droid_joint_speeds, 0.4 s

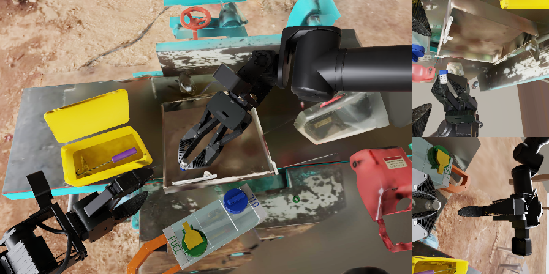R joints 89 -127 -70 -93 -61 -8 55, 423 -55 163, -20 84 -50, 98 22 -1, 16. L joints -18 26 -8 -93 138 70 39, 417 10 167, 19 -94 -27, -2 -28 96, 94. Camera 173 34 757, 42 -23 -88, -48 -88 0

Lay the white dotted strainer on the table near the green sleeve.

[-0.13, 0.77, 0.12, -0.48, 0.22, -0.01, 0.15, 1.00, -0.16, 0.05, 0.22, -0.21, -1.11, 0.68, -1.03, 0.00]
